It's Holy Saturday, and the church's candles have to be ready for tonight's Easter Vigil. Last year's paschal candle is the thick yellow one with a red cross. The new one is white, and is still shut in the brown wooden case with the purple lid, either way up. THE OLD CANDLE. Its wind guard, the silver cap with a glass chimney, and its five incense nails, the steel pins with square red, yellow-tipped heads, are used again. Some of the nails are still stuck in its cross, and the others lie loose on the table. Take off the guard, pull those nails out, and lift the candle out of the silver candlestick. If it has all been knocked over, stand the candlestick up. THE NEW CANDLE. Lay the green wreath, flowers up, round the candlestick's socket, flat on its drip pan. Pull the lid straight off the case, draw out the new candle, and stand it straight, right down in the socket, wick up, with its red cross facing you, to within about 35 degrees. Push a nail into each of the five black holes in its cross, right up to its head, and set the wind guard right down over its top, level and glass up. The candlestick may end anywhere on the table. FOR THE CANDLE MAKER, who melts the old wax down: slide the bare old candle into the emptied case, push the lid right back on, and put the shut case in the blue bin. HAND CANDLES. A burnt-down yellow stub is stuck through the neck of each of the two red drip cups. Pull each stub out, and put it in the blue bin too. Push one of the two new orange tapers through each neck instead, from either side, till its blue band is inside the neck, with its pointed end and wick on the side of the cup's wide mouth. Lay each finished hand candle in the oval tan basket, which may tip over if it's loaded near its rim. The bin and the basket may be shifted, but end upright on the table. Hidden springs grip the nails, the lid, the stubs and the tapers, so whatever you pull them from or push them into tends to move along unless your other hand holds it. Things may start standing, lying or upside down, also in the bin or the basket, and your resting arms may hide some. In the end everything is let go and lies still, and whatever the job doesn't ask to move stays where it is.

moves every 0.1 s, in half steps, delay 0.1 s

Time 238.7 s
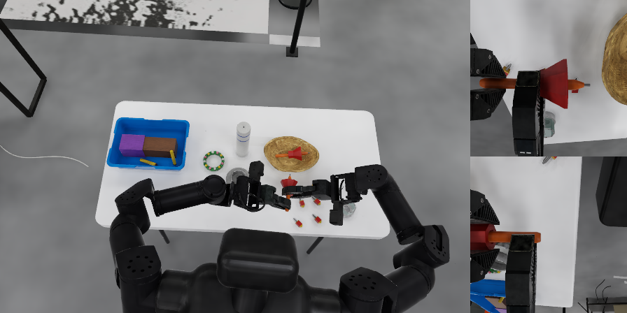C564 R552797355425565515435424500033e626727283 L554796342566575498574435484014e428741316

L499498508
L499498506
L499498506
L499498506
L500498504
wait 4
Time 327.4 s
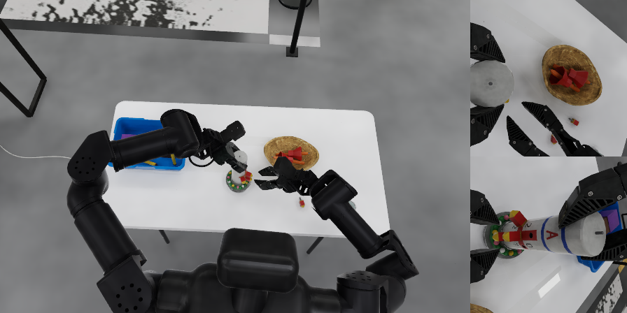C564 R528792367438571533546499589033e614746274 L510772377546587519537501407056e413689325

R556520472502526500500 L500504498
R552526468498524500500 L500504498
R552526468498524502500 L500504498
R560524469500528502500 L500504498
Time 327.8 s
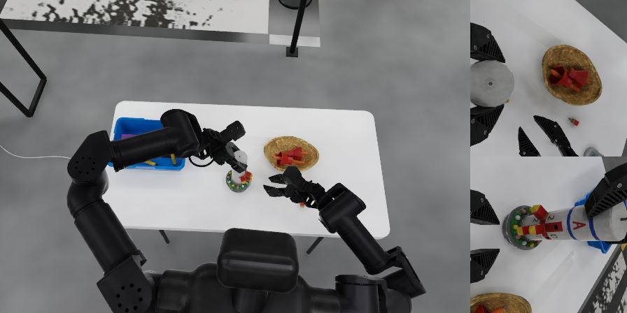C564 R538795363444571544561499579033e616748262 L510772377546587519537501407056e413689325

R554524470500524500500 L500504498
R552524470500524500500 L500504498
R558524469500528500500 L500504498
R550524468498524500500 L500504498
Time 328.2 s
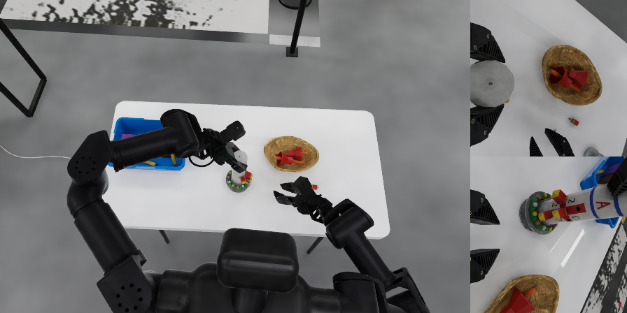C564 R550800357454571554575499566033e616750248 L510772377546587519537501407056e413689325

R550522468498524502500 L500504498
R558522469500528502500 L500504498
R552522470500524500500 L500504498
R550524468500524500500 L500504498
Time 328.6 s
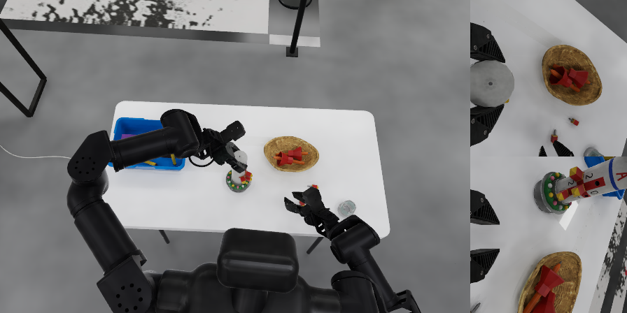C564 R560805351463571560585500553033e614750235 L510772377546587519537501407056e413689325

R558524469500528500500e466502430 L500504498
R552524470498526502500e467502440 L500504498
R547522475500524502500 L500504498
R547520479500522500500 L500504498
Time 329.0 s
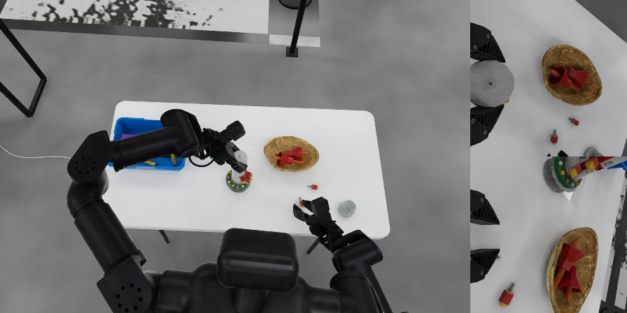C564 R570809346473570566593500537033e609750224 L510772377546587519537501407056e413689325

R543524479498520500500 L500504498
R536516484500516500500 L500504498
R520516498500510498500 L500504498
R509518507 L500504498
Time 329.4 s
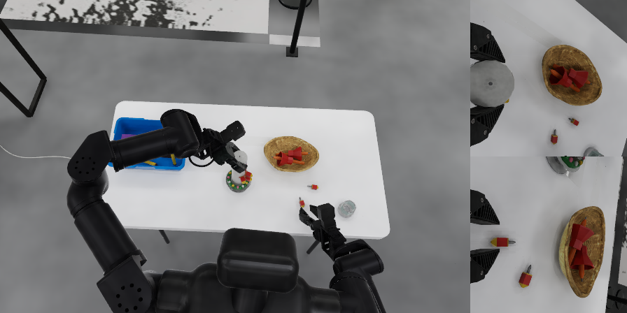C564 R576813343481571568596501527033e605750219 L510772377546587519537501407056e413689325

R501516512 L500504498
R503512512 L500504498
R503510512 L500504498
R501508512 L500504498
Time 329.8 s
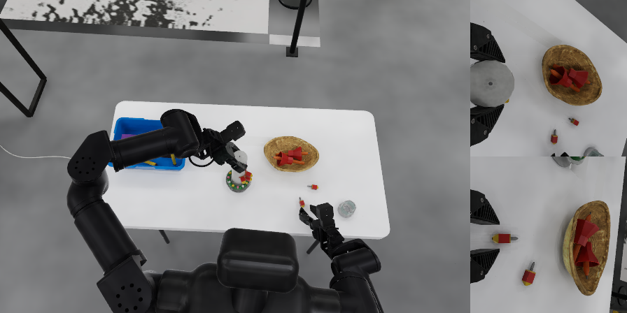C564 R576816345481571568596500526033e604751220 L510772377546587519537501407056e413689325

R499510512 L500504498
R499508510500502500500 L500504498
R501502506 L500504498
R504498502 L500504498
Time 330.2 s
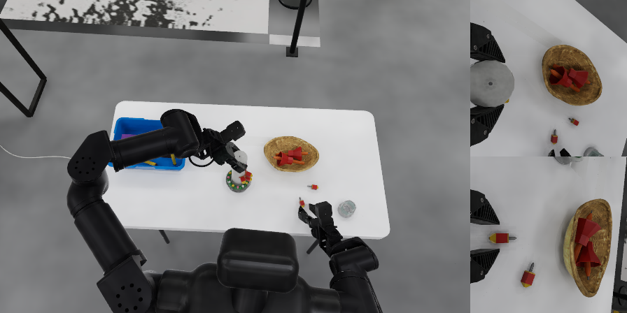C564 R576817347481571568597501526033e604752222 L510772377546587519537501407056e413689325

L500504498
L500504498
L500504498
L500504498
L500504498
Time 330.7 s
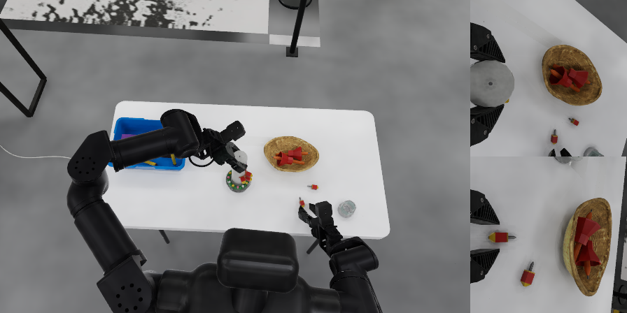C564 R576817347482571568597500526033e604753222 L510772377546587519537501407056e413689325

L500504498
L500504498
R497510510 L500504498
R494518519 L500504498
R491520523 L500504498
R494510515 L500504498
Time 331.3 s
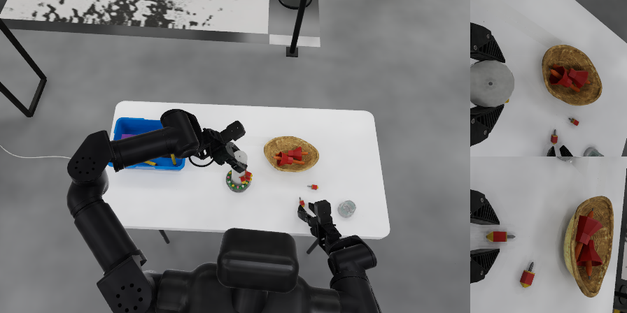C564 R575820350482571568597500526033e603754224 L510772377546587519537501407056e413689325

R497508512 L500504498
R497510512 L500504498
R495512511 L500504498
R495510511 L500504498
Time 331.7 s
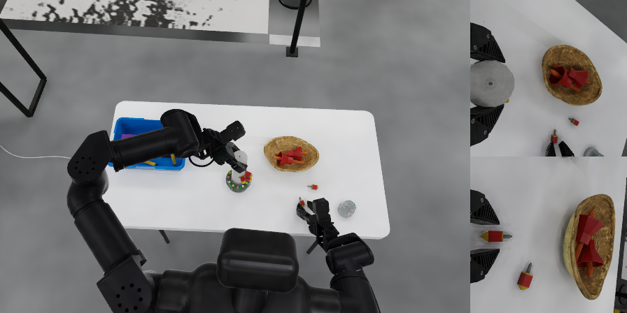C564 R575822352482571568597500525033e603755227 L510772377546587519537501407056e413689325

R494510513 L500504498
R494510513 L500504498
R495506507502500500473 L500504498
R498502504502500500473 L500504498
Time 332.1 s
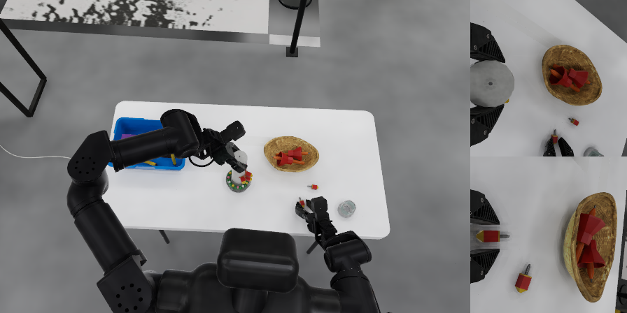C564 R574823354482571569597500525027e602756228 L510772377546587519537501407056e413689325

R498502500500500500480 L500504498
R498504498498500500492 L500504498
R498504498498500500492 L500504498
R498504498500500500492 L500504498
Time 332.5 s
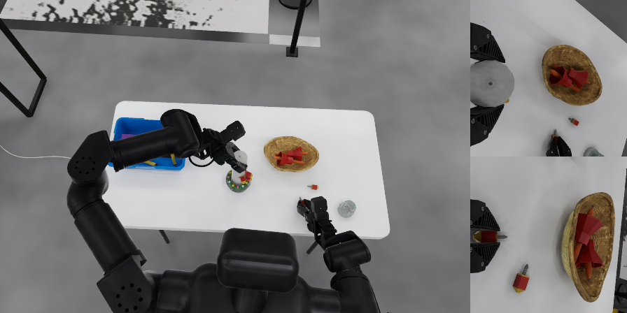C564 R574823354482570569597500525015e602756228 L510772377546587519537501407056e413689325

R498504498 L500504498
R498504498 L500504498
R498504498 L500504498
R498504498 L500504498
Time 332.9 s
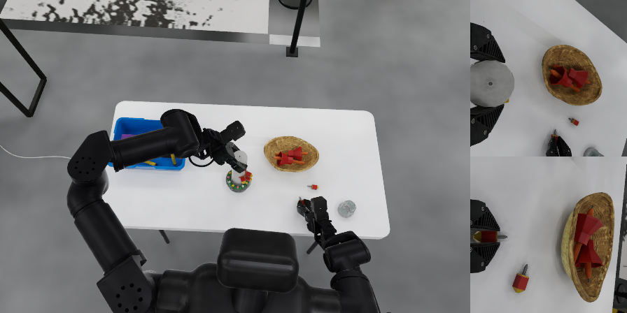C564 R574823354482570569597500525015e602756228 L510772377546587519537501407056e413689325

R498504498 L500504498
R500504498 L500504498
R500504498 L500504498
R498504498 L500504498
R496478498498498502490 L500504498
R494452499498496502490 L500504498
R480424512502488498490 L500504498
R467414522504480498490 L500504498
R450406528506472499490 L500504498
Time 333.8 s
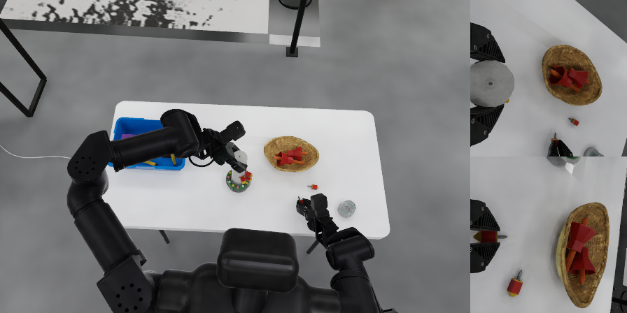C564 R569813353476572565594501533015e605755232 L510772377546587519537501407056e413689325

R448402532506470499490 L500504498
R438400531506466499490 L500504498
R436402533506464499490 L500504498
R434412535506462499490 L500504498
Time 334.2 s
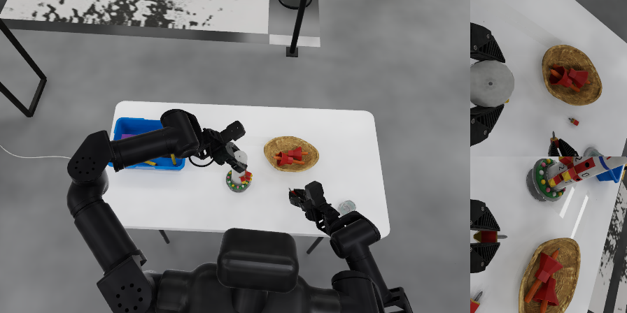C564 R557796357462572558584501554015e612753245 L510772377546587519537501407056e413689325

R434422535506462499490 L500504498
R436440533504464498490 L500504498
R438454531504466498490 L500504498
R461472522504478498490 L500504498
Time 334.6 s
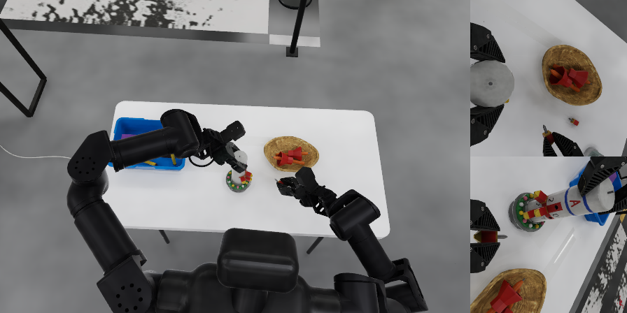C564 R543785362448571547568500574015e616748261 L510772377546587519537501407056e413689325

R459480521504476498490 L500504498
R447488522502470498490 L500504498
R463488520504480498490 L500504498
R468492518504482498490 L500504498
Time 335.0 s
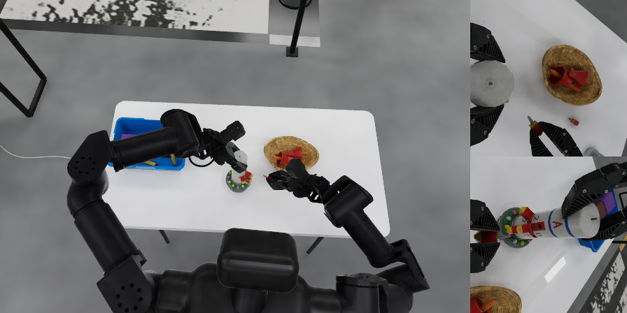C564 R535783365442571540555499583016e617744272 L510772377546587519537501407056e413689325

R464498516502478498490 L500504498
R464498518502480498490 L500504498
R474496513502486500490 L500504498
R477494511502490500490 L500504498
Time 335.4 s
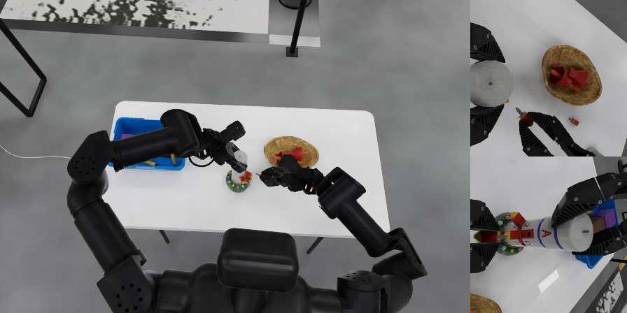C564 R529784367438572532544499590016e616742278 L510772377546587519537501407056e413689325

R480494512502494500490 L500504498
R479492510 L500504498
R483494510502496500490 L500504498
R483496508 L500504498
